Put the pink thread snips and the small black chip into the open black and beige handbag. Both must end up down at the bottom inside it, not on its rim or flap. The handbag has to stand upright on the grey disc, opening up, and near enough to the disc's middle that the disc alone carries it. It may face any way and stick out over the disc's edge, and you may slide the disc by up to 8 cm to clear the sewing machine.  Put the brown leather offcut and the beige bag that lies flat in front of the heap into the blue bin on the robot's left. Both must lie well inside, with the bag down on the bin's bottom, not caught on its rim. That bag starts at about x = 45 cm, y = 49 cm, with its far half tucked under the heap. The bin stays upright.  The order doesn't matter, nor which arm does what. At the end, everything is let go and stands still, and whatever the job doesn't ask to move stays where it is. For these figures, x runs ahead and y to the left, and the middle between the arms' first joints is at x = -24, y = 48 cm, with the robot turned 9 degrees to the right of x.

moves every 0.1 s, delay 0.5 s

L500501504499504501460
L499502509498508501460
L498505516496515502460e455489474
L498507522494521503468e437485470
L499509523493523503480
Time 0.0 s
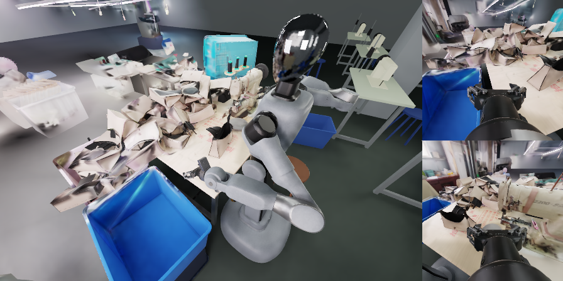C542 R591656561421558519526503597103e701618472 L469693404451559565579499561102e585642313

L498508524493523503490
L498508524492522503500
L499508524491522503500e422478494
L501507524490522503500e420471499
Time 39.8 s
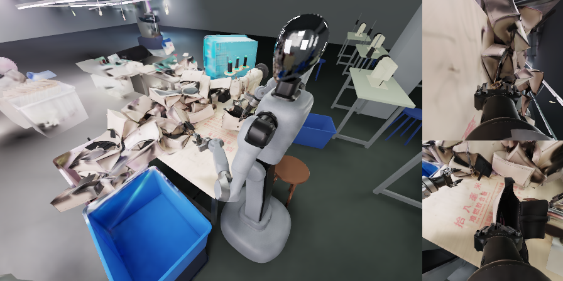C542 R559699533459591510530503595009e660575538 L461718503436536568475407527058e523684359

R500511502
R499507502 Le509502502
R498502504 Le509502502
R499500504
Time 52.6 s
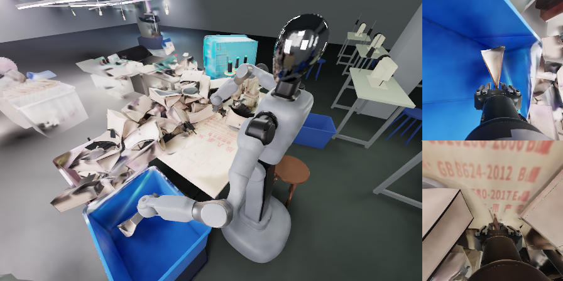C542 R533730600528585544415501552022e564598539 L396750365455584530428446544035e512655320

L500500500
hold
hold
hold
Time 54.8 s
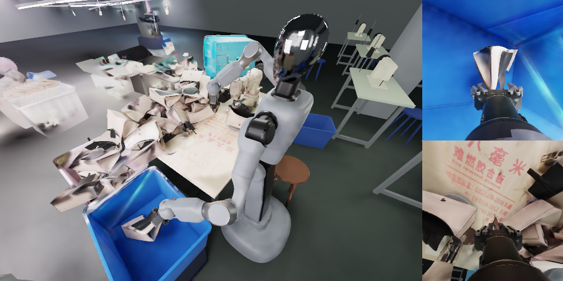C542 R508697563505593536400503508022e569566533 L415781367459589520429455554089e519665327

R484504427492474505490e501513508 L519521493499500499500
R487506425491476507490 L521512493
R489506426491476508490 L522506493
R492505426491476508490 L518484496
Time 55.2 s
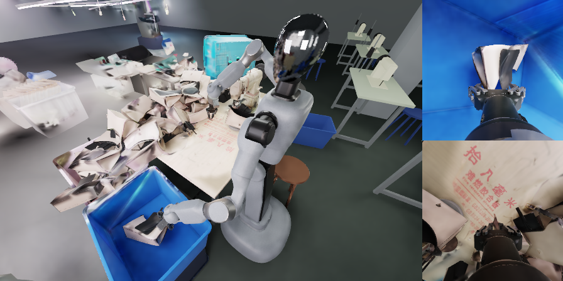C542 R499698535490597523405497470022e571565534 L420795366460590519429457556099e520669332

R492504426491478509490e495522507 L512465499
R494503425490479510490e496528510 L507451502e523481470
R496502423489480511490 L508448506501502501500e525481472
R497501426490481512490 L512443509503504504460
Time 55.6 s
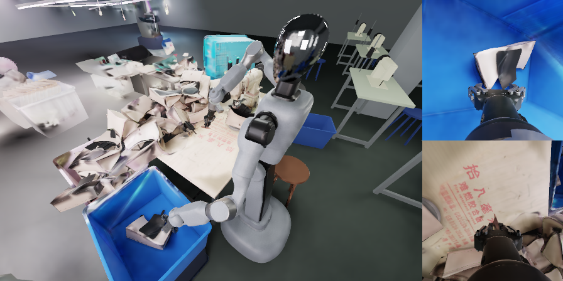C542 R491699507475597506423484439022e570569535 L427802363461590518429458557099e522671332

R497500425490481512490e487530501 L513438511504506506460
R498500425491482512490e485536500 L518438514505508507460
R497499425491484512490 L519437518506510508470
R499500440493488509490 L522439520506511508482
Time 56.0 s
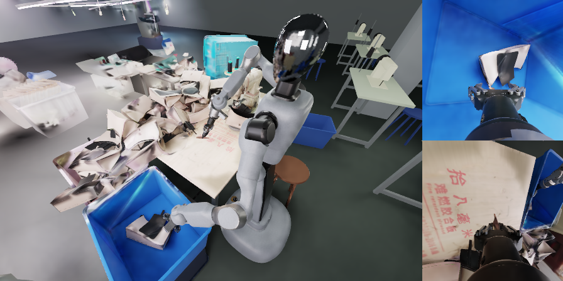C542 R486700477462591484450465421022e568577537 L432788361461591517429459557099e530664322

R500501457495491506490e489526495 L521439522506511509492e535472484
R500500479498496503490e498521501 L523440524507512508500e535475488
R500500493 L524441524508513507500
L523442525507513507500
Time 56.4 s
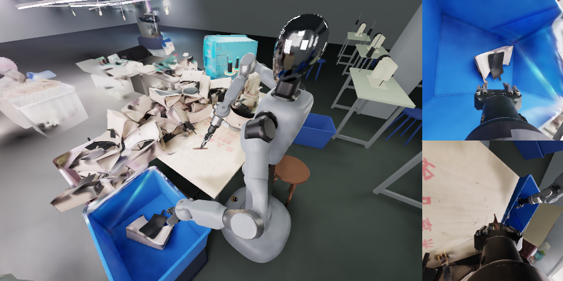C542 R484700448453579461480448417022e563588537 L438763364455586525438450560053e542652310

L525445527507513507500
L526447531507514505500
Re504508504 L526449531506514504500
Re504509504 L525450535506515503500e496465490
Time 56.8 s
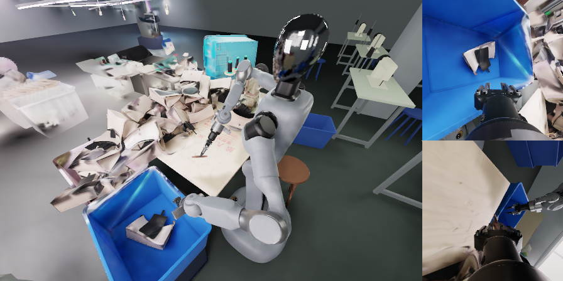C542 R484700433451573452493442419022e558596535 L446739373451577541455437563040e554639302

L527452538506515501500e487461489
L529456542505517499500
L530459543505518498500
L528465542505520495500e456470493
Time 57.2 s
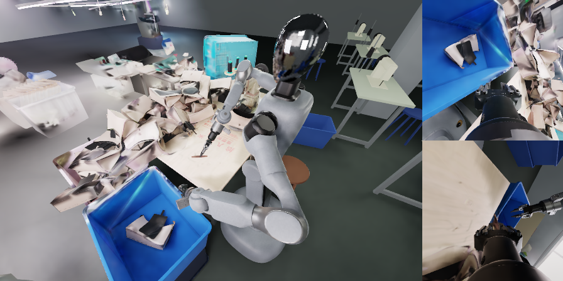C542 R483699433451573452493442419022e559597535 L456716384454568558473428564040e562628299

L528472540504522492500e440468496
L519493536501516493500
L508509532500509495500
L505515524500504497500
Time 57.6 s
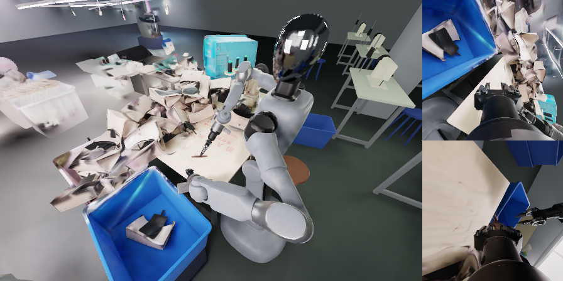C542 R483699433451573452493442419022e559598536 L466697401469561573488422561040e556616296

L501514516
L501509506e485495503
Re503504502 L501503501e492494501
Re503504502 L500502498
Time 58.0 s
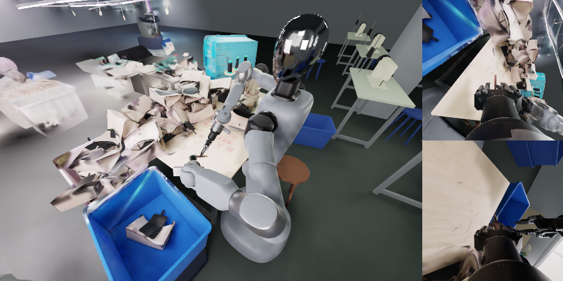C542 R483699433451573452493442419022e560598536 L475688418494559581497419559040e537608295

hold
hold
hold
hold
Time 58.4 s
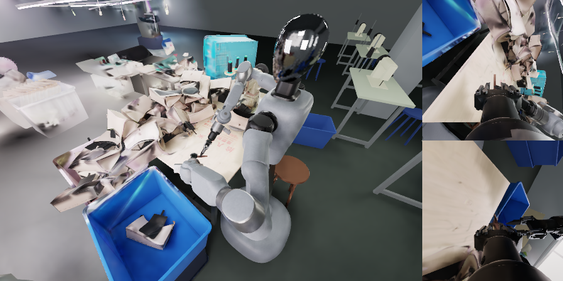C542 R483699433451573452493442419022e560599536 L476692424496559581497419559040e527608297

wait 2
L500504504
L500507509
L502512515
L501514519
L501514518
L501513516
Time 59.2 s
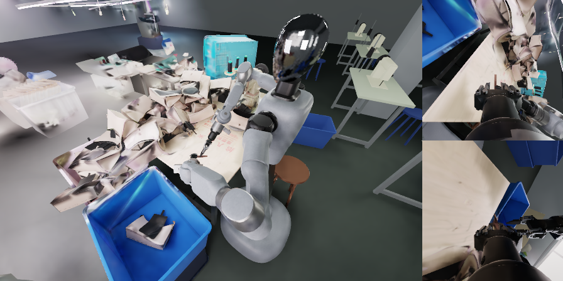C542 R483699433451573452493442419022e560600536 L476692424496559581497419559040e525607297

L501511512
L501508509
L500504505500500500460
L500501501500500500460
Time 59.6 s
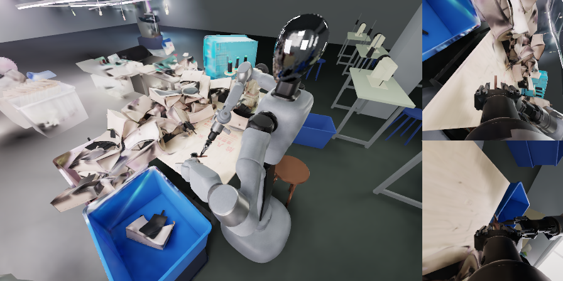C542 R483699433451573452493442419022e560600536 L476697430496559581497419559040e517607300

L500501500500500500473
L500501500500500500490
L500501499500500500490
L500501499499500500490
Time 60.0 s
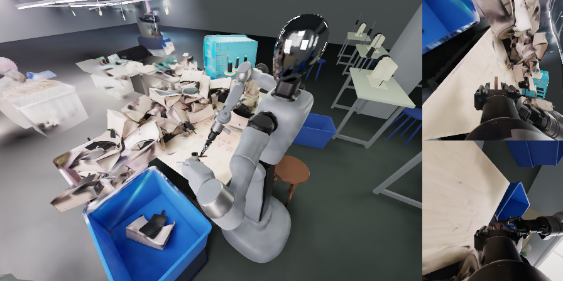C542 R483699433451573452493442419022e560600536 L476701435496559581497419559033e509607303

hold
hold
hold
hold
hold
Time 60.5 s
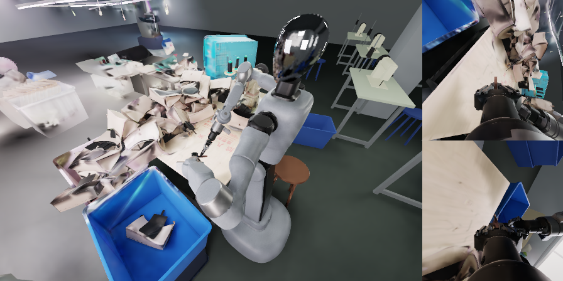C542 R484700433451573452493442419022e560600536 L476701436496559581497419559010e508607303

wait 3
R500500500500500500525
R500500500500500500525
R500500500500500500520
R500500500500500500506
hold
hold
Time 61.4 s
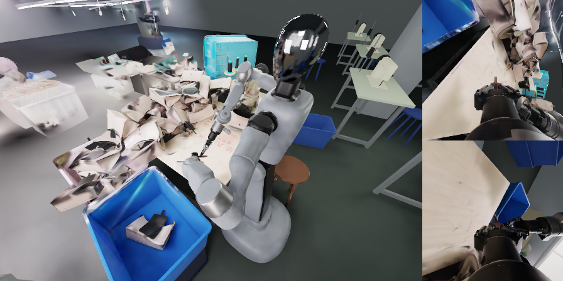C542 R484700433451573452493442419023e560600536 L476701435496559580497419559010e508607303

hold
hold
R500500501
R504493504
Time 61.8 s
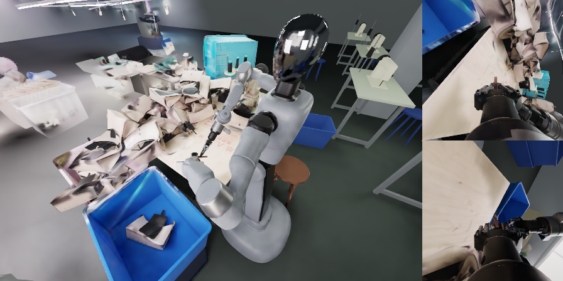C542 R484700433451573452493442419044e561599537 L476701435496560580497420559010e508607303

R508485508 L500500500
R513473512 L489505480498491499490
R517466516 L479510460495483498490
R514471513 L475513447493478498490
R511479509 L474512446494476499490e555508484
R507490504 L475514443494476498490e554509488
R502496502 L476515443494476498490
L475517442493476498490
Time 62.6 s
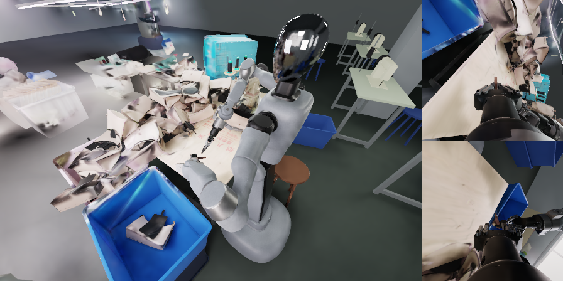C542 R487692437451573452493442419044e565595540 L472702430490561578491421561010e514607301

L476520441494476497490
L476524441494476497490e528517501
L477529439494475497490e525525502
L478533443495476497490
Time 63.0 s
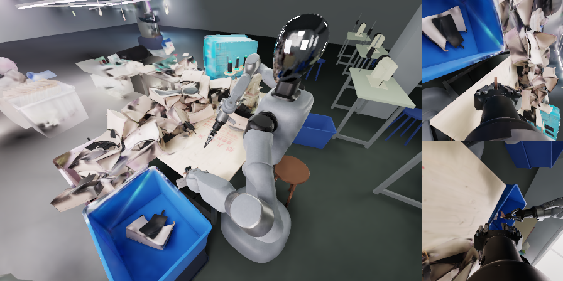C542 R491685440451573452493442419044e572589543 L461709406466569564467428561010e535610295

L480539444495477495490
L484547447495478493490e504538508
L487551451495479493490e504547512
L491558458497479491490
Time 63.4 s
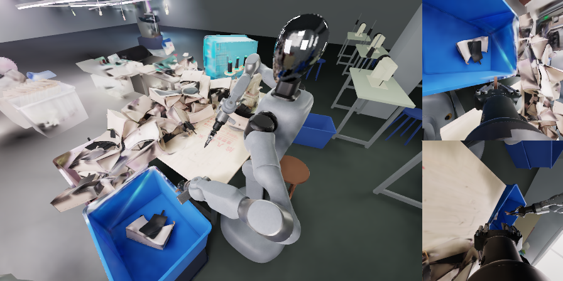C542 R491685440451573452493442419044e572589543 L451717381450576542444435551010e546614295

L494562463497480490490
L497566469498482489490e493553525
L500569474500484488490e497559532
L502571480502485488490
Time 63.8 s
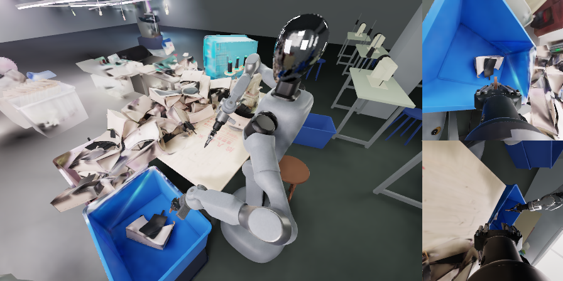C542 R491685440451573452493442419044e572589543 L443734358446582518425443534010e549626297

L502571482501486489490
L503563487501490492490e489542536
L505555491501494494490e494537535
L504545494500496497490
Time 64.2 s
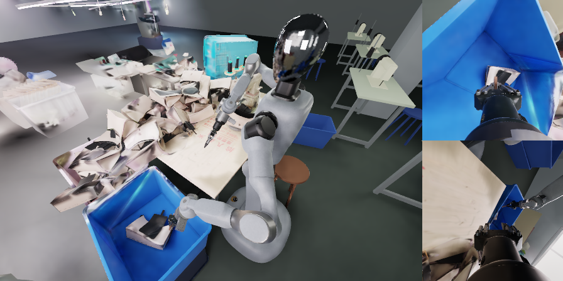C542 R491685440451573452493442419044e572589543 L441760345455589502411455513010e545645306

L501537496
L503533498
L503531498
L502519498
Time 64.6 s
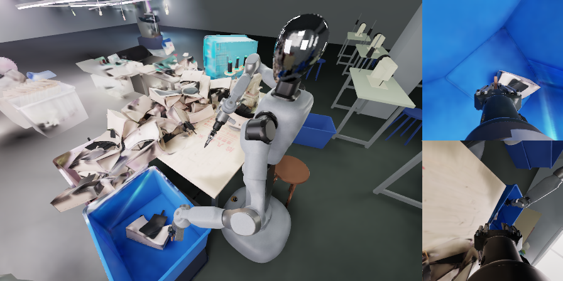C542 R491685440451573452493442419044e572589543 L442786340467594499406467497010e540663319

L503509499
L501501499500500499530
L500498501501500500530
L500488501500500500524
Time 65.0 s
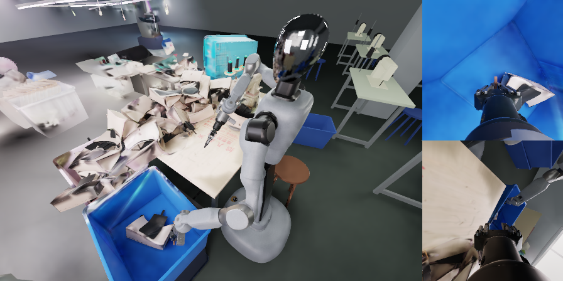C542 R491685440451573452493442419044e572589543 L442801340468595498405468495010e537671327

L501478500500500500507
Re502504502 L500464502
Re502504502 L500455502e520486481
L498445504500502502500e522484480
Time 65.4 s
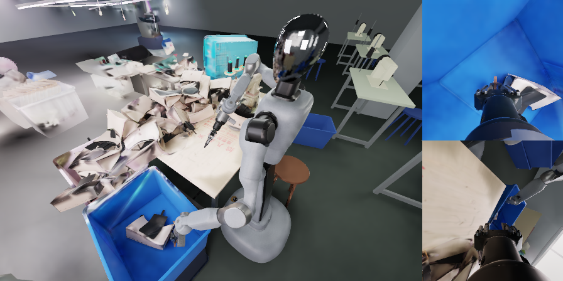C542 R491685440451573452493442419044e572589543 L443804339469595498405469495023e536672329

L496439507501503503500
L494433508501505503500
L490427507501505504500
L486425509501507506500e516479483
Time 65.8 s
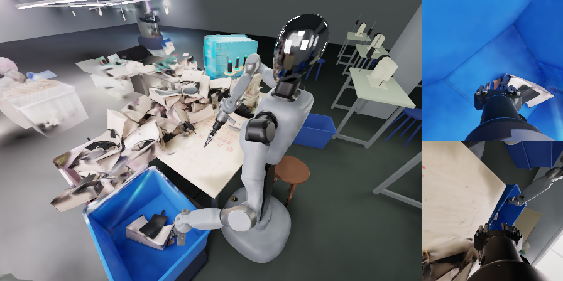C542 R491685440451573452493442419044e573589544 L444794338470595497405470495039e540668324

L486427509500508506500e515483488
L488441508500507506500
L489455507500506505500
L496478504500503502500
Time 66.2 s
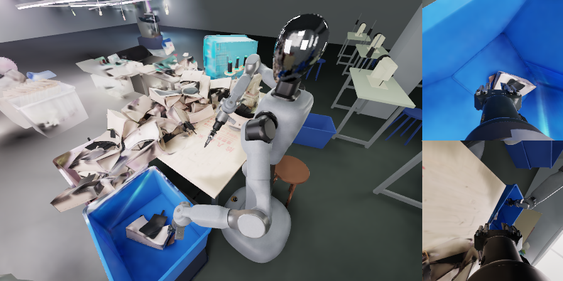C542 R491685440451573452493442419044e573590544 L443769339467594499406467498039e547659315

L498492502
hold
hold
hold
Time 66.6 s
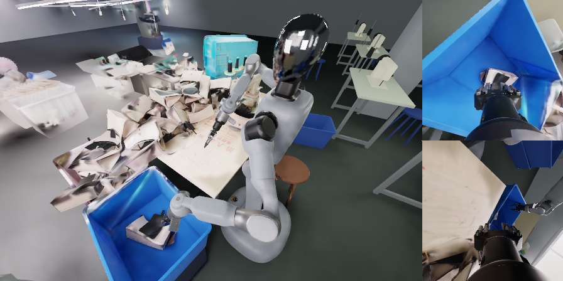C542 R491685440451573452493442419044e573590544 L438743341460592502409460507039e552652309

hold
hold
hold
hold
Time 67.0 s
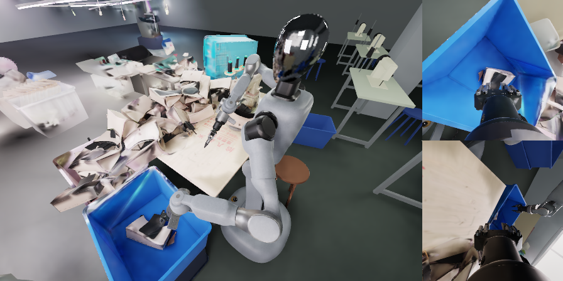C542 R491685440451573452493442419044e573590544 L437740342459591503409459508039e552650308

hold
hold
hold
hold
